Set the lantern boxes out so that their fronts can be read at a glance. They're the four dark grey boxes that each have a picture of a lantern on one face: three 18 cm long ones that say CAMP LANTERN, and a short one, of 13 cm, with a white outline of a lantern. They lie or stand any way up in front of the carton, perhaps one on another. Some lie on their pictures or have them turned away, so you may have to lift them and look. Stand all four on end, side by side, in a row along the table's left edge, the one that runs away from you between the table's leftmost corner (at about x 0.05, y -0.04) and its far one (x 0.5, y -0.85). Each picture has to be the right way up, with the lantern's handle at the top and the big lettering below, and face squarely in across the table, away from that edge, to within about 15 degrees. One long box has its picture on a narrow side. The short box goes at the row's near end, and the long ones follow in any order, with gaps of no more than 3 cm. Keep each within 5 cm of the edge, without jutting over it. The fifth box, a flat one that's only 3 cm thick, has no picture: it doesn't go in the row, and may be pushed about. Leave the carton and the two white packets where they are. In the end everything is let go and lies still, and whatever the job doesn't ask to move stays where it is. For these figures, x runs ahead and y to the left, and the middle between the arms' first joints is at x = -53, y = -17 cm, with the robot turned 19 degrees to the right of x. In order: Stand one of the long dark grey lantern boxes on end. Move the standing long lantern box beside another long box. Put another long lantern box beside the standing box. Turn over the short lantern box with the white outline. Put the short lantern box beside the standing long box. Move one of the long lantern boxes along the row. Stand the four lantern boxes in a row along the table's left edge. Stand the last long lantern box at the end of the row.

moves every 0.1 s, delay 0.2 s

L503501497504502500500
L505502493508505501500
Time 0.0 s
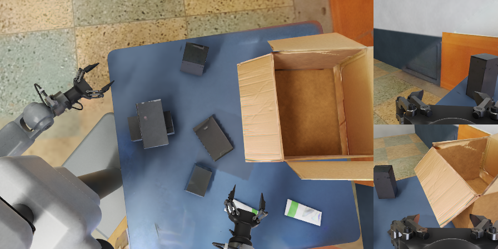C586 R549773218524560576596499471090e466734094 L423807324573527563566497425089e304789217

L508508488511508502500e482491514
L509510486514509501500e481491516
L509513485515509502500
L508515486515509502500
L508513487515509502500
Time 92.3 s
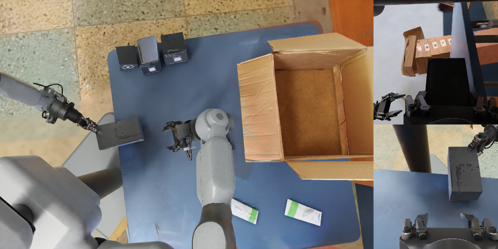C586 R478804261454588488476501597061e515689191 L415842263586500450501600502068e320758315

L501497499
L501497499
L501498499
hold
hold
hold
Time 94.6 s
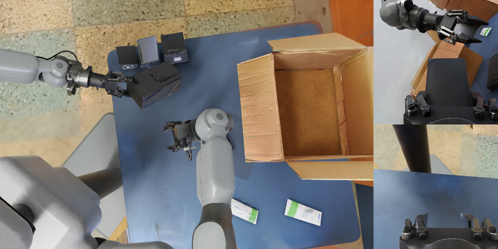C586 R478804261454588488476501597061e515689191 L461789306598514484480585451068e311733318

L535463532492494506490
L530469531493494505490
L526476527495494503490
L523483525495495504490
L514489516497497502490
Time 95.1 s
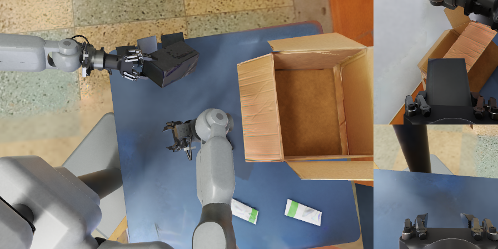C586 R478804261454588488476501597061e515689191 L477773320597521493479574436068e319731322

L516488519497496502490e512504504
L521491523494495504490e519504506
L525485526494495503490
L525488529494494504490
L525490529494494505490
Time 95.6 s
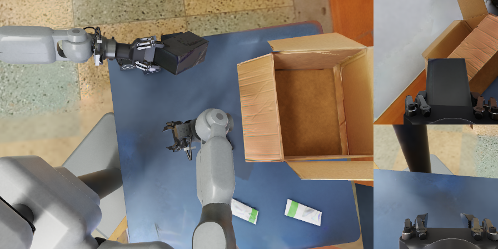C586 R478804261454588488476501597061e515689191 L487768329596527498479566428068e328731326

L524491527494495504490
L524493528494494504490
L525497530493493504490e530505504
L521497524495495503490e525506503
L519505524494494504490
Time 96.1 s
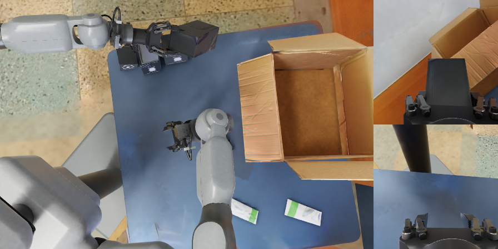C586 R478804261454588488476501597061e515689191 L500766341593536503482556419068e342730329

L520515526492493506490
L513510517494495503490
L509515515495495503490
L510526515493494505490
L508520510495496503490
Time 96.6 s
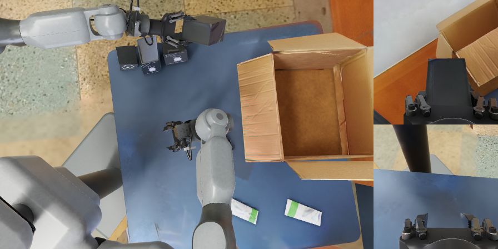C586 R478804261454588488476501597061e515689191 L508770350590542508486546412068e354732329

L504522509495496503490
L504530510493494504490
L504523505495496504490e511513497
L503522505494495504490e510512497
L504524507492493504490
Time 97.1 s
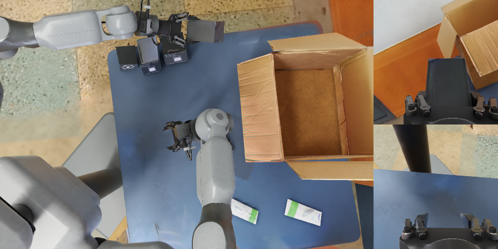C586 R478804261454588488476501597061e515689191 L511784353586550510490536407068e361736328

L503533506491493506490
L502532506491493506490
L502528507491492505490
L502527505491493505490
L502525504491494505490
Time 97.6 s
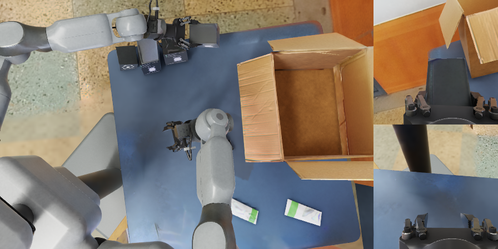C586 R478804261454588488476501597061e515689191 L513798355580559513500521402068e368741326

L502523505492494505490
L501522505493494505490
L501521504493494504490
L501518505494495504490e514496497
L501516504495496503490e513493498
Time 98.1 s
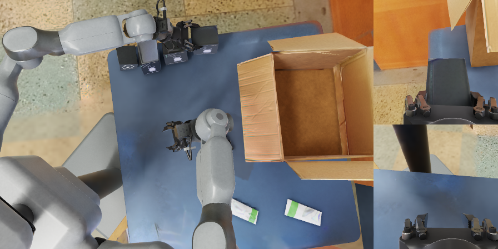C586 R478804261454588488476501597061e515689191 L515810356573568512509508401068e376744324

L500508505498497502490
L499508504498498501490
L500509503498499501490
L500509501498499501490e506494499
L499507501e505492500
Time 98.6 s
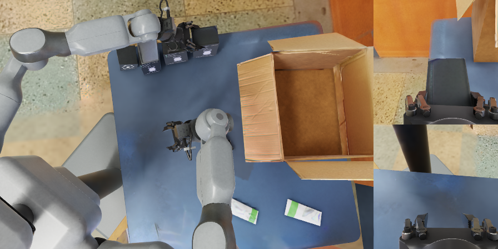C586 R478804261454588488476501597061e515689191 L515815358569571511513503401068e380743323

L499506503500499501490
L499505503
L500506501
L499508501
L499505501e503495500
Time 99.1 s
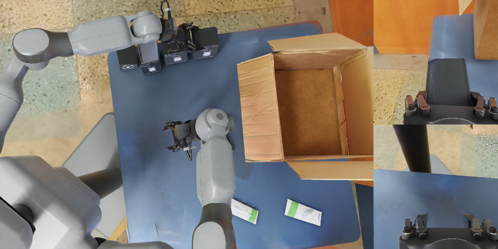C586 R478804261454588488476501597061e515689191 L515818358569572512515502401068e382742323

L499502500e502494501
L500499502
hold
hold
hold
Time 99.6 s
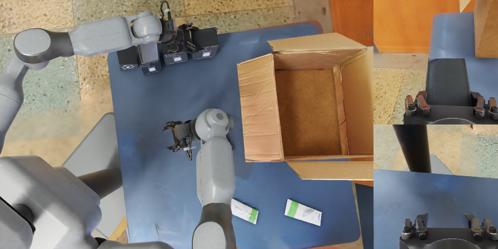C586 R478804261454588488476501597061e515689191 L515820358568572511515502401068e383741322

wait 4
L500501500
L500503500
L500502500500500500522
L499502499500500500522
L499502499500500500520
L499503499500500501507e502495501
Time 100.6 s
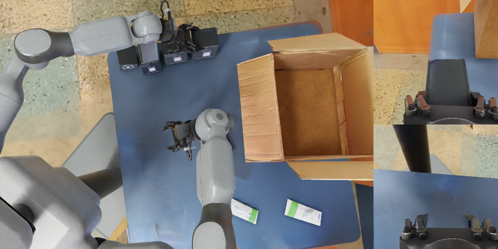C586 R478804261454588488476501597061e515689191 L515819358569571512515502401083e383741322

L498503499e502494500
L498502501
L499502500
L499502499
hold
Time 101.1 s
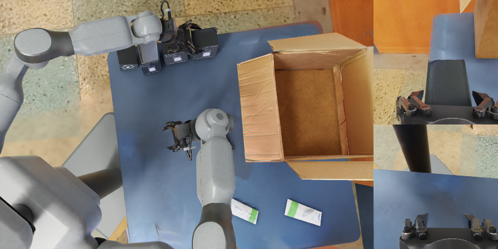C586 R478804261454588488476501597061e515689191 L515820358569572512515502401089e383740323

hold
hold
hold
hold
hold
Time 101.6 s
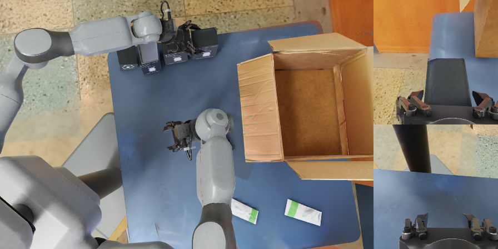C586 R478804261454588488476501597061e515689191 L515820358569572512515502401089e382739323

L496495500
L491490499
L486484498
L485481495
L484477494
L483475494e479477509
L483470494e478473508
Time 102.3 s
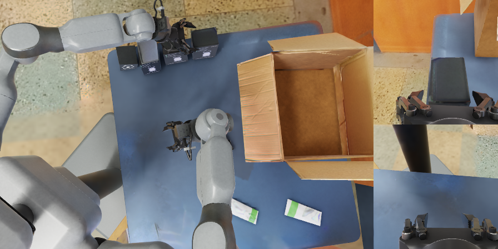C586 R478804261454588488476501597061e515689191 L508813357568572512515502401089e374735326

L482468495
L479464494
L478459494
L489472496e485479502
L499489496e497487500
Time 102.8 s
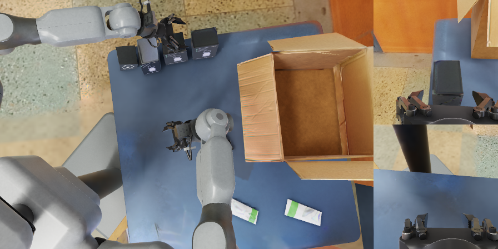C586 R478804261454588488476501597061e515689191 L497796356568572512515502401089e363725329

L499503497
hold
hold
hold
hold
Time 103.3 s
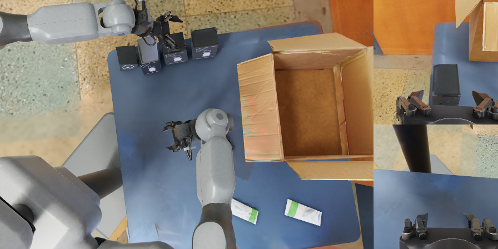C586 R478804261454588488476501597061e515689191 L497793355569572512515502401089e360721330

hold
hold
hold
hold
hold
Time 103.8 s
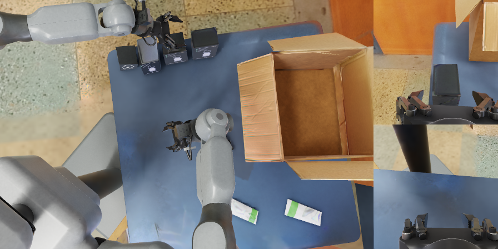C586 R478804261454588488476501597061e515689191 L497793355569572512515502401089e360721330

hold
hold
hold
hold
hold
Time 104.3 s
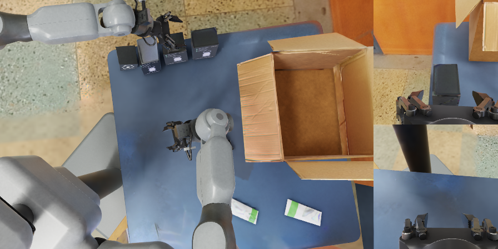C586 R478804261454588488476501597061e515689191 L497793355569572512515502401089e360721330

done
